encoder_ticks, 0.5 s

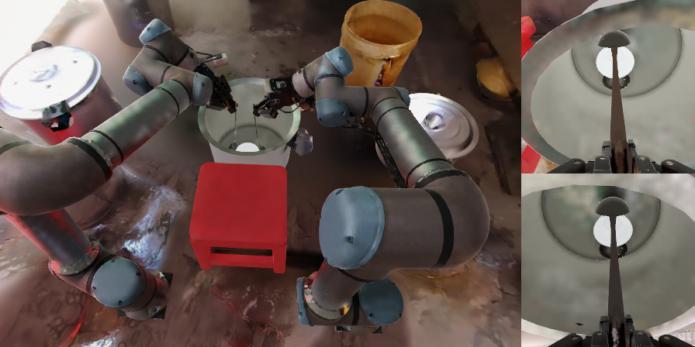R joints 93 -83 101 -117 -46 -77, 537 12 295, 8 70 -71, -99 11 0, 19. L joints 70 -79 95 -116 -129 75, 544 94 297, -9 -65 -76, 99 -14 0, 19. Camera -109 -29 996, 50 2 -86, 6 -100 1
3105,1106,3201,713,1521,1177,19,2843,1148,3125,731,578,2900,19

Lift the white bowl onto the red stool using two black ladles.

3085,1109,3230,690,1588,1160,0,2864,1157,3152,682,510,2912,0
